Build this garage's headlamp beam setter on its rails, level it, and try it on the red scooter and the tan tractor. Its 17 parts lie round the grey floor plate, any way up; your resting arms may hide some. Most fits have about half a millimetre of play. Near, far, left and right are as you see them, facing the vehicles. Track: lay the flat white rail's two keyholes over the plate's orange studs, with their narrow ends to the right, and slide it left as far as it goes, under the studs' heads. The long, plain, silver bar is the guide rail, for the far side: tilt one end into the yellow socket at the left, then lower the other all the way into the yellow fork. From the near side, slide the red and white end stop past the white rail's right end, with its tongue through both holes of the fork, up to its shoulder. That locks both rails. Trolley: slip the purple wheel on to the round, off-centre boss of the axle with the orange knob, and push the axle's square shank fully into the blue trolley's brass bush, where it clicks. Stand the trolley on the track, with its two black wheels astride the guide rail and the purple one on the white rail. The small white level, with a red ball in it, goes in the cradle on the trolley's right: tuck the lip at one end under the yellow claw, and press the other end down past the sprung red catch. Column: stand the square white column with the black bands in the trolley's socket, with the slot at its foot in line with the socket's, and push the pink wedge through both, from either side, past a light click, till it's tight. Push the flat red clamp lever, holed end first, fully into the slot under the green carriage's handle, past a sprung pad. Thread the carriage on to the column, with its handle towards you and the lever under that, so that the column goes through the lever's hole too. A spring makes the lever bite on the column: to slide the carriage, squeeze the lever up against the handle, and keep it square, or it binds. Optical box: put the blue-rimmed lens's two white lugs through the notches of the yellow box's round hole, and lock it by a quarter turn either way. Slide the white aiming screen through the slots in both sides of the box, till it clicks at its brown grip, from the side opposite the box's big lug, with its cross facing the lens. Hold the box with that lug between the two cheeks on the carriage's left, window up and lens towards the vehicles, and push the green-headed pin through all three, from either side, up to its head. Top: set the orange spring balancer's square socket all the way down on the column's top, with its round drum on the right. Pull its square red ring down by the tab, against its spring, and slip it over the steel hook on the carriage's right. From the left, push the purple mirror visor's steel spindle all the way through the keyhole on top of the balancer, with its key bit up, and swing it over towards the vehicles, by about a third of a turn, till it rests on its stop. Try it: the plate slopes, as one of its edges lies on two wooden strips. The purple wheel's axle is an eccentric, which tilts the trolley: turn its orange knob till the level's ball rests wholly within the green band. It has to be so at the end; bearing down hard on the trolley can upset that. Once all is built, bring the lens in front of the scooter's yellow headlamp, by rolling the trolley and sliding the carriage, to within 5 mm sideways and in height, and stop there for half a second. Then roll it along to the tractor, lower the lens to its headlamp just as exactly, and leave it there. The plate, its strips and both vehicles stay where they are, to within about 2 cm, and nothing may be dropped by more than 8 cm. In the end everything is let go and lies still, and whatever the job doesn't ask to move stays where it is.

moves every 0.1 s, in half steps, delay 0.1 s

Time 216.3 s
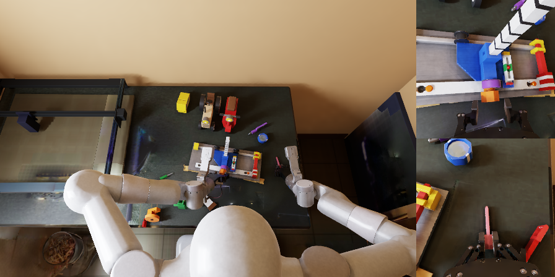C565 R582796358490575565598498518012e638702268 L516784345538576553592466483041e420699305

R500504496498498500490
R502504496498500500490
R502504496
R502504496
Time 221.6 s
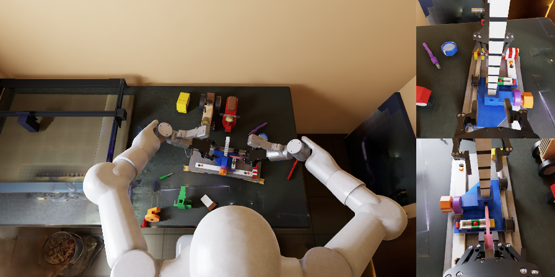C565 R537784363425564512517501599012e623707291 L513777367586550491492496400041e432702311

L510512499504510498500
L510512499504510500500
L508510499502506500500
L506506499
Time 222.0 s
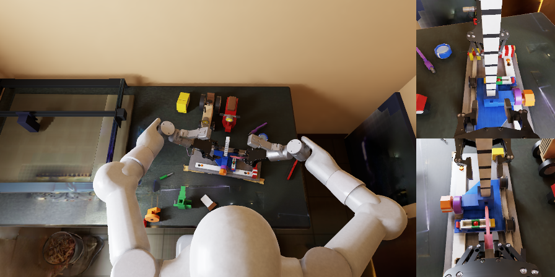C565 R537785363425565512517501599012e623707291 L515779367586550486485499401041e437705312

L502504498
hold
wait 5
L508506499
R500500500500500498490 L516510496
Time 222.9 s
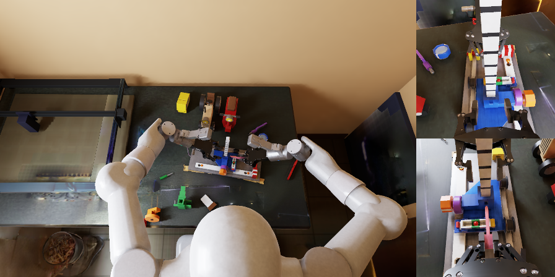C565 R537785363425565512517501599012e623707291 L515780366586550486484499401041e439706312

L515508495
L510508497
L512510497
L514510497
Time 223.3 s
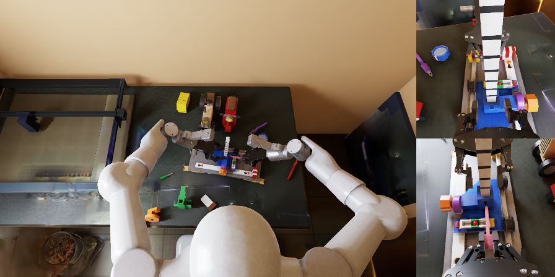C565 R537785363425565512517500599012e623707292 L518781366586549486484499401041e440707313

L510508497
L506506499
L506506497
L508508497
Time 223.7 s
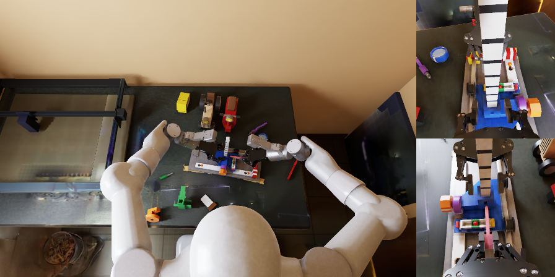C565 R537785363425565512517500599012e623707292 L520782366586549486484500401041e441708313

L506508497
L504506496
L502504500
L500504500502502500460
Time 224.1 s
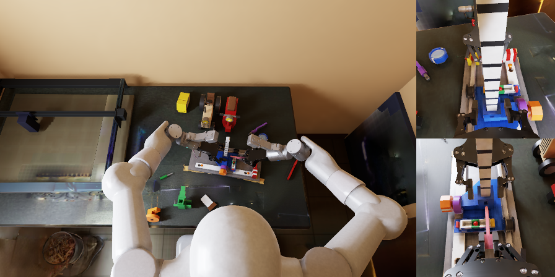C565 R537785363425565512517500599012e623707292 L521783365586549486484500401041e442708313

L500504500502502500460
L498502500500500502471
L498502500500498502475
L498502500500500502474
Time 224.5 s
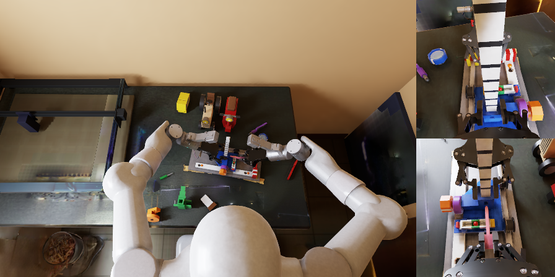C565 R537785363425565512517500599012e623707292 L522783365586549486483500401026e443709313

L496504502500500502474
L496504502
hold
hold
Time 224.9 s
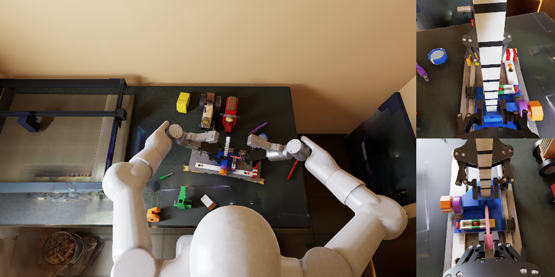C565 R537785363425565512517500599012e623707292 L522783365586549486483500401026e443709313

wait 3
R500502500498500498490
R494502501
R488500503
R484498502
R486498503
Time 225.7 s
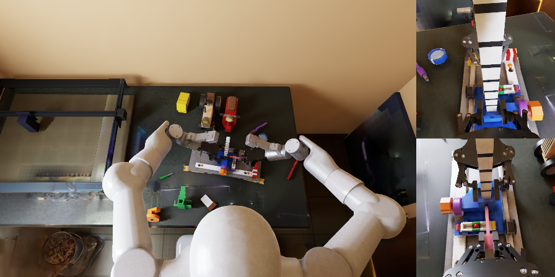C565 R535785363426566512516501599012e622707292 L522783365586549486483500401026e443709313

R484498502
R484498502
R488498503
R494498501
